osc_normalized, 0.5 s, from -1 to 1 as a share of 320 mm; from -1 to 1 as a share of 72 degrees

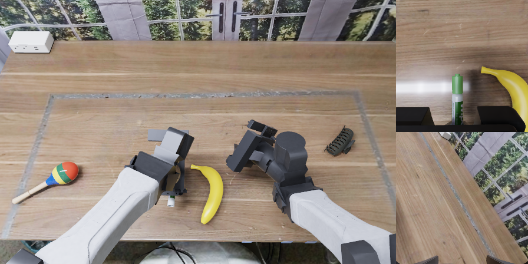R 522 -141 100, 79 52 -31, 58 -50 64, 70. L 393 59 56, 40 -2 -92, -6 -100 0, 14. Camera 151 -4 765, 50 -1 -87, -4 -100 -1

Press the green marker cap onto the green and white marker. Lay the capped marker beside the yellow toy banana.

[0.062, -0.369, -0.001, 0.233, 0.254, -0.550, -1.00, -0.003, 0.002, -0.050, 0.004, 0.000, -0.006, 1.00]
